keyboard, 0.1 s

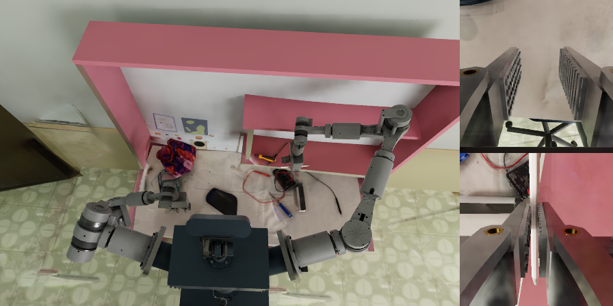R 293 1179 554, 13 98 15, -6 -15 99, 5. L -230 1353 397, 0 100 1, 100 0 2, 29. Camera 1438, 0 89 47, 100 0 0

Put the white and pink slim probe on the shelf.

R> a2 f6 w13 i2 q2 x5
